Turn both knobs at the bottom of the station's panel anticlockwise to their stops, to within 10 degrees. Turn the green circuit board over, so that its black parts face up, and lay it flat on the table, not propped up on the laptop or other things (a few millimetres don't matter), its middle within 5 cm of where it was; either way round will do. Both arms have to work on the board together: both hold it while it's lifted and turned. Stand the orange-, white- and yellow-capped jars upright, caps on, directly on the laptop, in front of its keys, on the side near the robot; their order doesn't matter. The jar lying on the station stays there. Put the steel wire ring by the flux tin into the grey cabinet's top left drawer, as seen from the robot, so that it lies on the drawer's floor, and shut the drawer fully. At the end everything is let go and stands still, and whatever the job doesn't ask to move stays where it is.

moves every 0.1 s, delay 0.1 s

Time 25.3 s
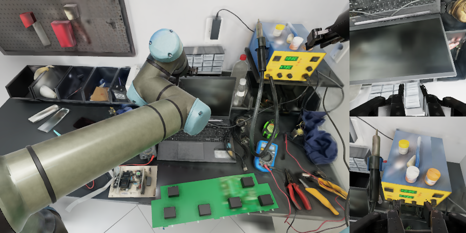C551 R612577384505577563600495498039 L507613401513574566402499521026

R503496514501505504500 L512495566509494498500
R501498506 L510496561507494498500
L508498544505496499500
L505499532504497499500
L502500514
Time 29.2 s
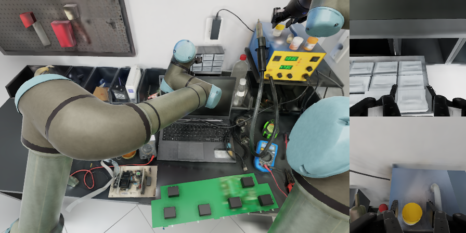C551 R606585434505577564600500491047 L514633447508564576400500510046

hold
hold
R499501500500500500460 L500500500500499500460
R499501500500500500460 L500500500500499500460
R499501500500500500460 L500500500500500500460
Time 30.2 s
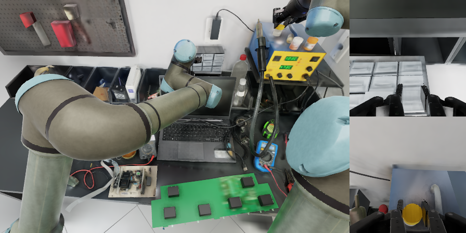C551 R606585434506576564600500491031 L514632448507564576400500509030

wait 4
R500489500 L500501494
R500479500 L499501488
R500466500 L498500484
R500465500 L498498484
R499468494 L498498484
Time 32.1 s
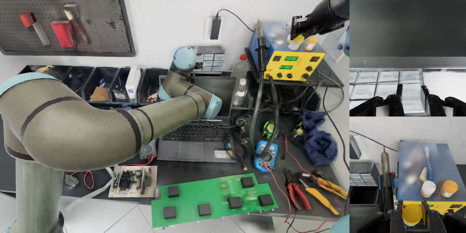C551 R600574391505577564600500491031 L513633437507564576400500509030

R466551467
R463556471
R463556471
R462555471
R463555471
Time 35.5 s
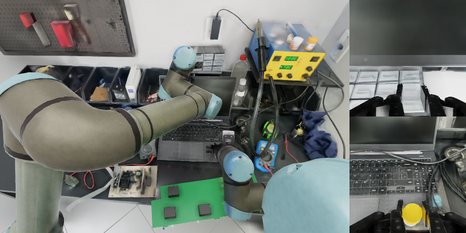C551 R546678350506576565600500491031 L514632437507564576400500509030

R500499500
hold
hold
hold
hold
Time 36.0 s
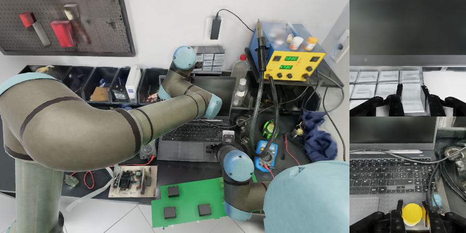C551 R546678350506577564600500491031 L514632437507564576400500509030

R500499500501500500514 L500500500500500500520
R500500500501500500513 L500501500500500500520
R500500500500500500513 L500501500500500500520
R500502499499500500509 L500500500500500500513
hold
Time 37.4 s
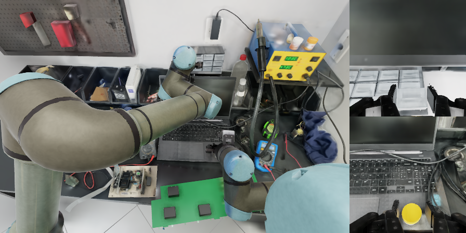C551 R546676349506577564600500491044 L513631435507564576400500509050

R501466495 L491481471
R507458502 L478486461
R511451508 L468490453
R518440516 L458493444
R521435518 L456494441
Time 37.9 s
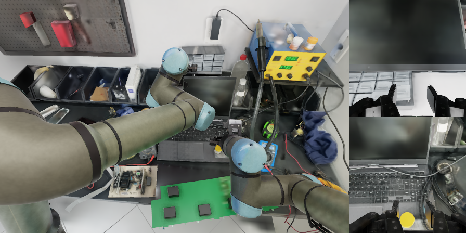C551 R549658349505577564600500491044 L504624418507564576400500509050

R529429523 L453497440
R534428525 L453498441
R537435525 L452504443
R535445522 L451508444
R535451521 L451516448492503502500
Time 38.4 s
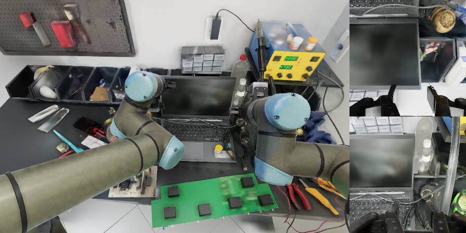C551 R562629359505577564600500491044 L482624391507564576400500509050

R538449523 L452519451483505504500
R541448525 L451526454475507506500
R544447525 L451530455473507506500
R545448526 L449536457472508506500
R545448526 L449538458473508506500
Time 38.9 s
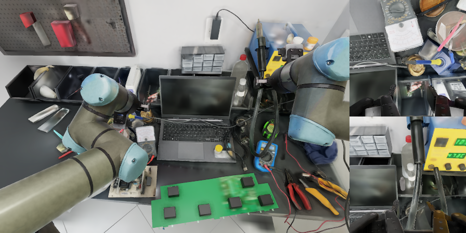C551 R581606370505577564600500491044 L460636368507585552402497518050

R544449526 L448540459473508506500
R544449525 L449540459473508506500
R541454525 L454542464473508506500
R538459525 L459545468474508506500
R534469533 L473552479484504504500
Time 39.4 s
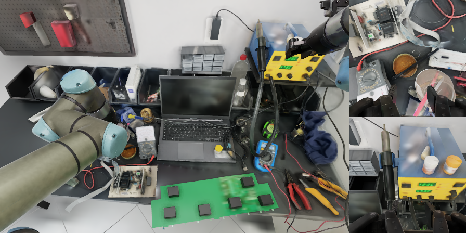C551 R600583382505576564600500491044 L437654350502599510405499532050

R534475541 L483558487493501502500
R524488537 L493549495
R515496527 L496535498
R505501513 L499517500
R502498506 L500508500
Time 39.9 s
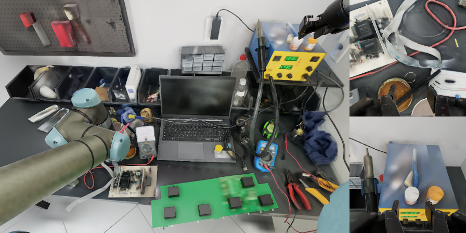C551 R611576396505577564600501491044 L431674345500600500406500534050

hold
R500498500
R500498500
R500498500
R500498500
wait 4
R501502512 L497507493501502499479
R502506524 L495514487501504499479
R502511528 L494518484500505500480
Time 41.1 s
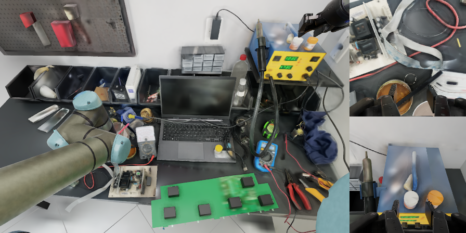C551 R612576399506576565600500491044 L431677344500600500407500536041

R502514523 L495517487500504500500
R502515514 L497517493
R502517510 L499517496
R501518506 L500513500
R500519505 L500511500
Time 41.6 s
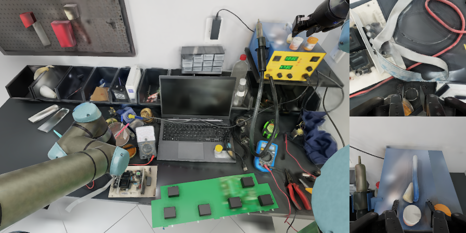C551 R612581408506576565600500491044 L429685340500600501408500540029

R500513503 L501509502
R500508501 L501509502
R500505500 L501505501
R500504500
R500503500
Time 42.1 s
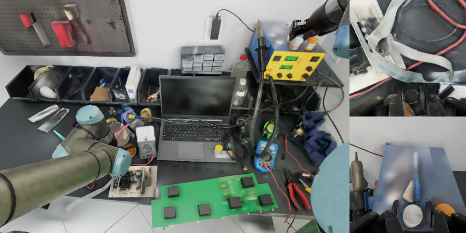C551 R612584408506576565600500491044 L429688341500600501408500540029

R500503500
R500503500
R500502500
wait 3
L500501500
hold
L500502500
L500503500
L500503500
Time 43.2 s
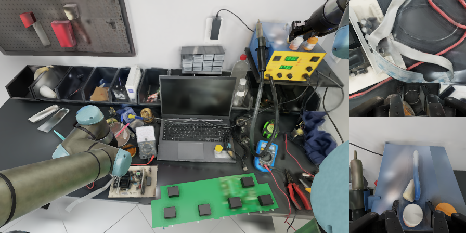C551 R612585408506576564600500491044 L430688341500600501408500540029

L500503500
L500503500
L500503500
L500503500
L500503500
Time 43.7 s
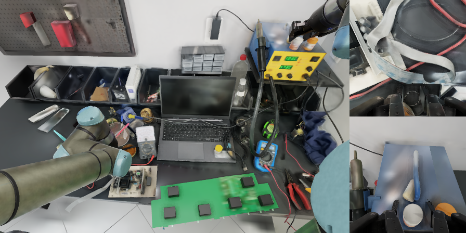C551 R612585408505576564600500491044 L430689341500600501408500540029

L500500500
L500500500
hold
hold
hold
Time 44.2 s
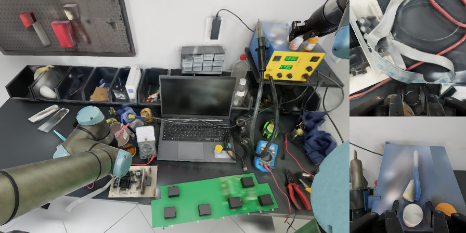C551 R612585408505576564600500491044 L430689341500600500408500540029

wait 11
R500500500500500500460 L500500500501500500471
R500500500500500500460 L500500500501500500471
R500500500500500500460 L500500500500500500473
R500500500500500500471 L500500500500500500476
R500500500500500500471 L500500500500500500476
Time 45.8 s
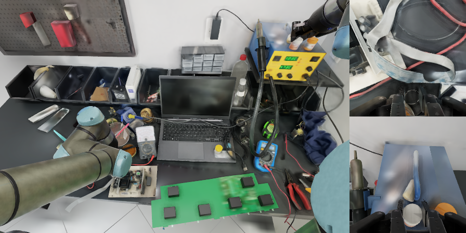C551 R612585408506576564600500491030 L430689341500600501408500540024

R500500500500500500471 L499500500500500500476
hold
hold
hold
hold
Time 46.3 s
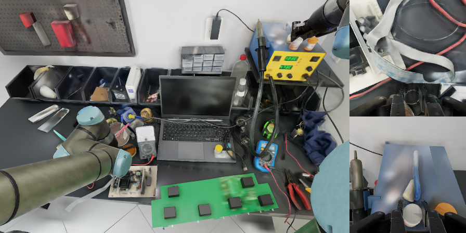C551 R612585408506576564600500491030 L430689341500600501408500540024

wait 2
R500489500 L497495498
R500478500 L494490496
R501465501 L495477497
R501462500 L498470498
R498467493 L503457500
R496475486 L505452499
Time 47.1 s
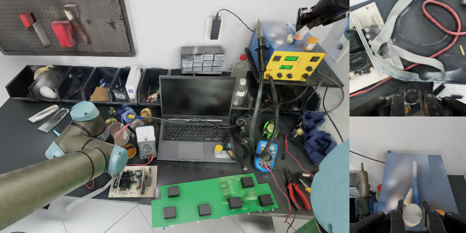C551 R612574408505577564600500491030 L428681340500600500408500540024

R488489465 L509439501
R481500448 L512433501
R471516443 L518432510
R466525451 L523439517
R458538463 L530449529
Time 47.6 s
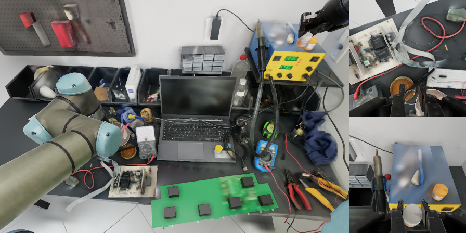C551 R604574390505577564600501491030 L433653342500600501408500540024

R454544470 L533457534
R451549475 L538464543
R452549475 L541467547
R452549475 L543468551
R452550475 L543469551
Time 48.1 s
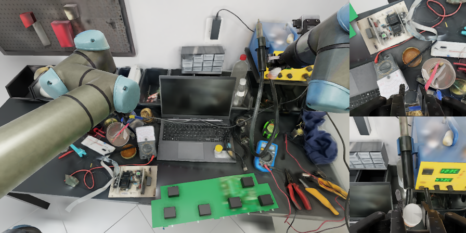C551 R583597377505577564600500491030 L450634361500600501408500540024

R451550475 L543469551
R451549475 L544469551
R453549476 L543469551
R455549476 L543469551
R459549479 L542474550
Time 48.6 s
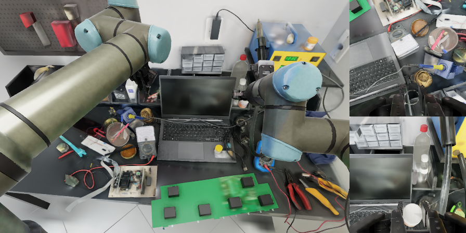C551 R561620365506576564600500491030 L470619385500600501408500540024

R461548480 L542477550
R461556481 L539484549501502501490
R458564479 L537488548501504501490
R462570482 L535495547506520504490
R467569484 L534499547510533506490
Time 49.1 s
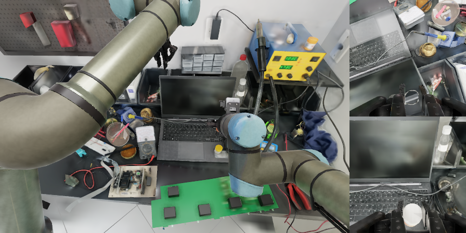C551 R542647355506576564600500491030 L488609408500600503410498544023

R476560489 L532505546514543509490
R480550490 L531508546514542508490
R489534495 L530513545514543509490
R493525497 L530515546513542508490
R498517500 L529517545513542509490
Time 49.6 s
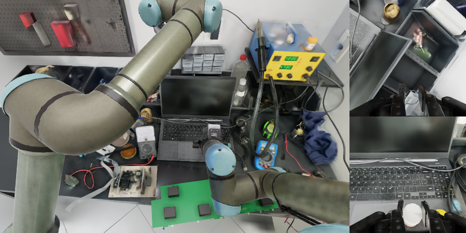C551 R533670351506576564600500491030 L502612430496597526456475586023

R498516499 L529518544513541508490
R500515500 L523515534510533507490
R500514500 L516515525507524505490
R500509501 L508514514503511503490
R500503500 L504515510502504501490
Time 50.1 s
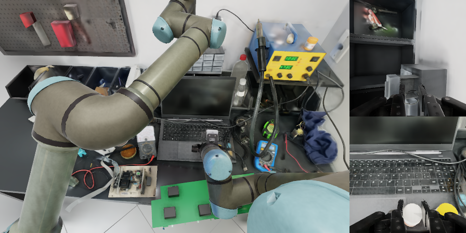C551 R532678350506576564600500491030 L512618446504591541507458591023

L501517506
L501516505
L500517505
L501516505
L500511503
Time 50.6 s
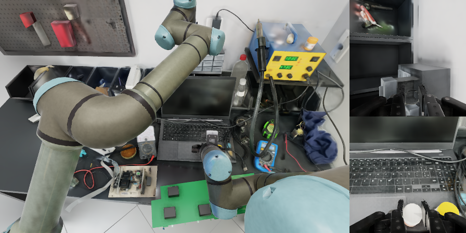C551 R532678350506576564600500491030 L513625449505590542509457590023

L500506501
L499503500
L500501500
hold
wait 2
R500500501500500500514 L500501500500500500514
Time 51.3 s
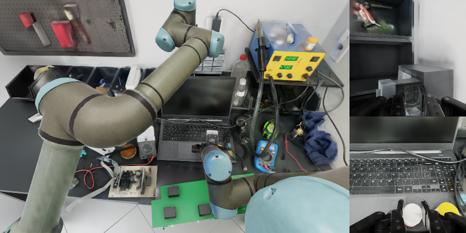C551 R532678350506576564600500491030 L513627449505591542509458590023

R500500501500500500514 L500501500500500500508
R500500500500500500514 L500501500500500500508
R500500500500500500509
hold
hold
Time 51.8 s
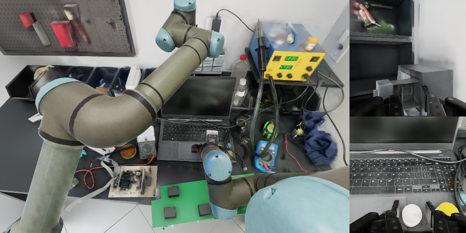C551 R532678350506576564600500491044 L513627450505591542509458590031

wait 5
R500490498
R500480495
R500468494
R501466494
R507457501
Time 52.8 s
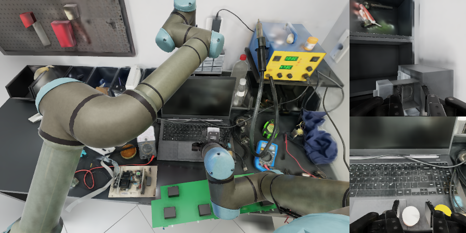C551 R532670349506576564600500491043 L513627449504591542509458590031

R512450508
R519440515
R522435518
R531432521
R537432523
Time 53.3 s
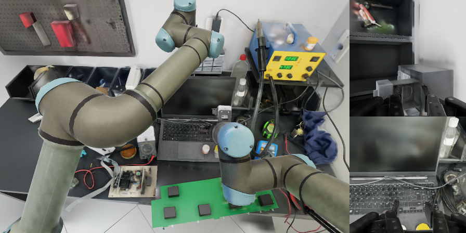C551 R540645354506577564600500491043 L513627449504591542509458590031

R541441522
R539449521
R542455520
R544454521
R549453521
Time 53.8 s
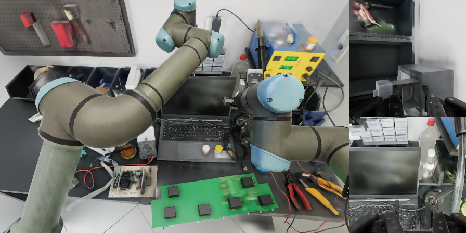C551 R558620364506576564600500491043 L513627449504591542509458590031

R550453522
R552453522
R552453523
R552454523
R552454523
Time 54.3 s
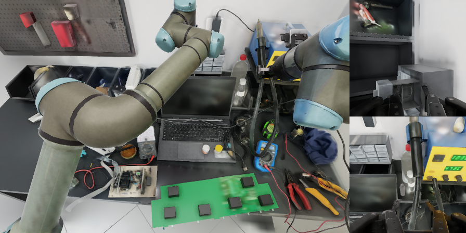C551 R581598374506576564600500491043 L513627449504591542509458590031

R551457523
R551459523
R552465525
R555469527
R555483530
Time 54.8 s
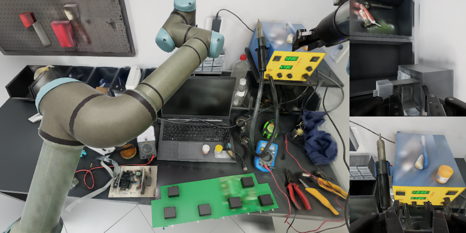C551 R605579385506576564600500491043 L513627450504591542509458590031

R553494531
R539502525
R528502518
R512502508
R506502504
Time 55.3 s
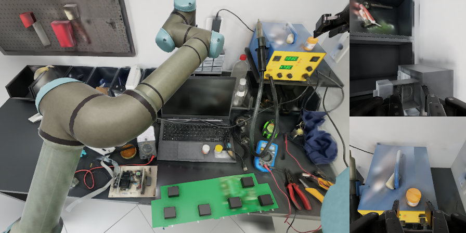C551 R624576396506576564600500491043 L513627450504591542509458590031

hold
hold
R501505513 L500491496500500500469
R502508525 L499483493500500500469
R502511528 L499478488500501500471
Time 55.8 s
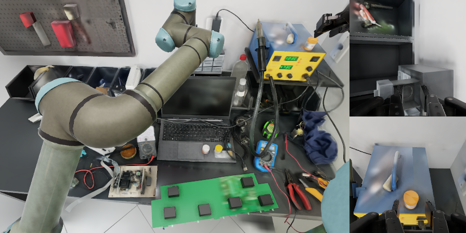C551 R625577399506576564600500491043 L513626449504591542509458590021

R502512522 L500479486500501500488
R501514514 L501490475
R501515510 L501499467
R500516506 L500505464
R500517505 L500505467
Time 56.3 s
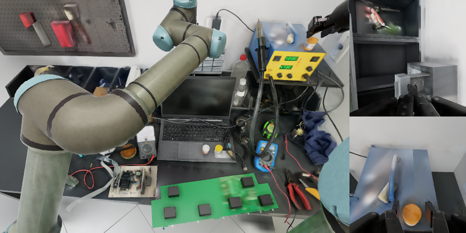C551 R626582407506576565600500491043 L513622439504591541510458590000

R500511503 L501511481
R500506501 L501516494
R500503500 L502515507
R500502500 L501514511
L502506516
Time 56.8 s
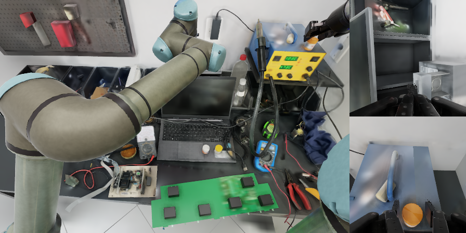C551 R626585408506576564600500491043 L513628433505591542510458590000

L501503518
L502500519
L501501519
L502500518
L501501517
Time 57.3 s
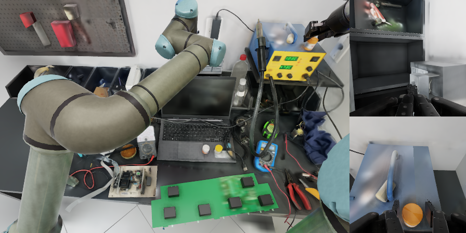C551 R626586408506576564600500491043 L514629442505591542510458590000

L501500513
L500501509
L500500506
L500501505
L500500503
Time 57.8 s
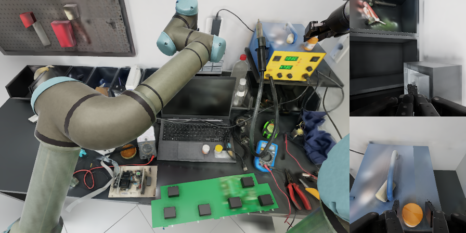C551 R626586408506576564600500491043 L515629446505591542510458590000

hold
hold
hold
R500500500500500500460 L499497492
R500500500500500500460 L498493483
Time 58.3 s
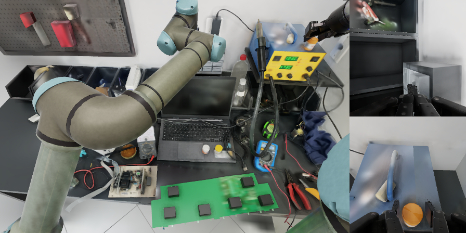C551 R626586408506576564600500491043 L514629447505591542510458590000

R500500500500500500460 L492487476
R500500500500500500469 L488483476
R500490500500500500469 L472478476
R500479500500500500469 L459472475
R499469499 L451469475
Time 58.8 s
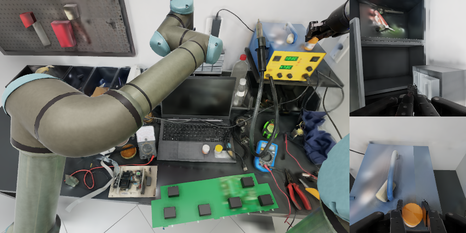C551 R626584408505577564600500491032 L508623436504591541510458590000

R498468498 L452471476
R489477483 L464478482
R480486470 L474484487
R466499454 L489491494
R460506450 L495495497
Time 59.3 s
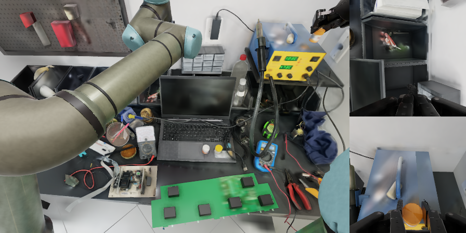C551 R621575400505577564600501491032 L491614428505591542510458590000

R452517454 L500498499
R450525464
R446534473
R445537477
R444540479
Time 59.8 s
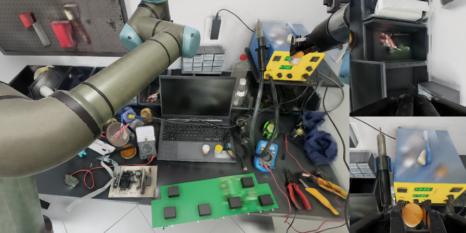C551 R599586383505577564600500491032 L490613427505591542510458590000

R444540479
R444540479
R443540479
R443540479
R443540479
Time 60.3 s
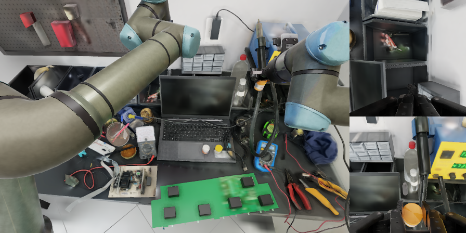C551 R573606373506577564600500491032 L490613427505591542510458590000

R444540480
R444541480
R447542480
R449542481
R454542483
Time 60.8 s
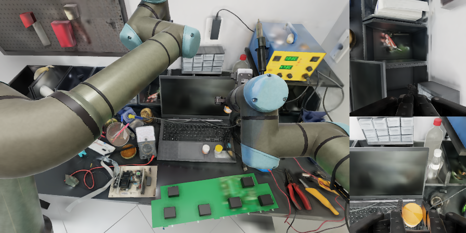C551 R550623365506576564600500491032 L490613427505591542510458590000

R456542484
R457552483
R455561482
R461567483
R468566486
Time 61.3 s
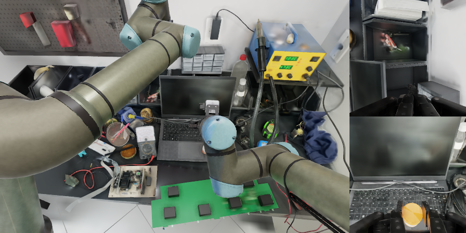C551 R527649356506576564600500491032 L490613427505591542510458590000

R478556489
R483546491
R490531495
R494523497
R498516499
